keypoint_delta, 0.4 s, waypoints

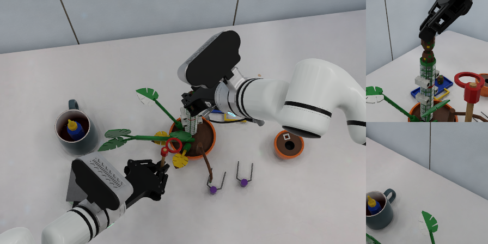R 17 780 351, -41 81 41, 70 0 71, 19. L -39 864 235, 57 57 59, 73 -1 -69, 5. Camera 1030, 0 94 35, 100 0 0

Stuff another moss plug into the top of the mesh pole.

R500507499513501512487501486 L500500500496500504504500496
